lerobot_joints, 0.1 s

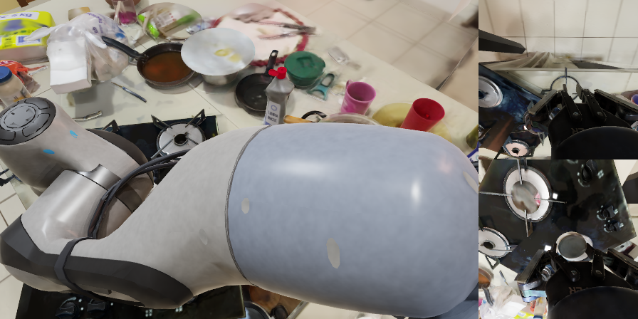R joints 41 33 21 -93 -14 132 5, 373 288 159, 5 13 -99, -88 47 2, 69. L joints 11 27 21 -105 -13 130 83, 555 651 135, 0 0 -100, 69 72 0, 30. Camera 148 2 748, 55 2 -84, 4 -100 0
{"right_j1.pos": 40.8, "right_j2.pos": 33.4, "right_j3.pos": 21.3, "right_j4.pos": -92.7, "right_j5.pos": -13.6, "right_j6.pos": 132.2, "right_j7.pos": 4.5, "right_grip.pos": 79, "left_j1.pos": 10.6, "left_j2.pos": 26.9, "left_j3.pos": 21.5, "left_j4.pos": -105.0, "left_j5.pos": -13.3, "left_j6.pos": 129.6, "left_j7.pos": 82.6, "left_grip.pos": 34}

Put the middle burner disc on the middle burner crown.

{"right_j1.pos": 46.8, "right_j2.pos": 43.1, "right_j3.pos": 19.2, "right_j4.pos": -77.7, "right_j5.pos": -16.4, "right_j6.pos": 126.7, "right_j7.pos": 7.7, "right_grip.pos": 64, "left_j1.pos": 10.6, "left_j2.pos": 26.4, "left_j3.pos": 21.6, "left_j4.pos": -105.5, "left_j5.pos": -13.2, "left_j6.pos": 129.6, "left_j7.pos": 82.6, "left_grip.pos": 34}
